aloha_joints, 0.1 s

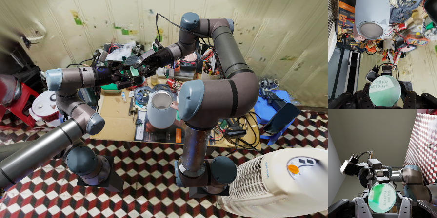R joints 96 -72 81 -9 -31 91, 341 95 428, -61 79 0, 0 0 -100, 55. L joints 54 -127 141 -171 -112 10, 334 101 427, 47 -81 -35, 87 50 1, 61. Camera -194 -46 1069, 49 2 -87, 6 -100 2
[0.941, -2.222, 2.460, -2.989, -1.953, 0.172, 0.69, 1.679, -1.256, 1.406, -0.151, -0.543, 1.582, 0.63]

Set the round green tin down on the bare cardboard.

[0.941, -2.222, 2.460, -2.989, -1.954, 0.172, 0.24, 1.674, -1.256, 1.400, -0.145, -0.550, 1.582, 0.94]
